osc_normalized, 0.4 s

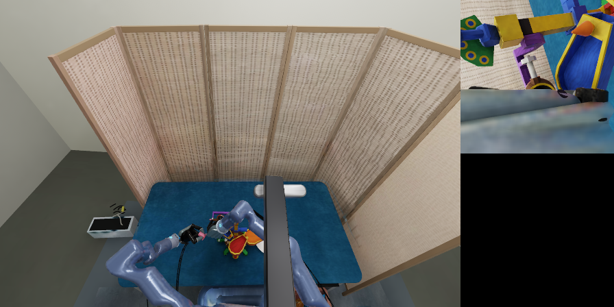R 421 148 290, 87 -22 -44, -37 29 -88, 34, tips -33 84 130, -32 138 133, -28 83 92, -42 84 79, -72 97 93. L 365 247 228, -7 -100 4, 81 -8 -58, 21, tips 17 83 122, 14 127 125, 15 85 84, 29 85 71, 58 99 87. Camera -56 73 1302, 70 4 -72, 5 -100 0

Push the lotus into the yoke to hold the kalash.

[0.000, 0.000, 0.000, 0.000, 0.000, 0.000, 1.00, 0.000, 0.000, 0.000, 0.000, 0.000, 0.000, 0.000, 0.000, 0.000, 0.000, 0.000, 0.000, 0.000, 0.000, 0.000, 0.149, 0.011, 0.137, -0.184, 0.283, 0.288, 1.00, 0.000, 0.000, 0.000, 0.000, 0.000, 0.000, 0.000, 0.000, 0.000, 0.000, 0.000, 0.000, 0.000, 0.000, 0.000]
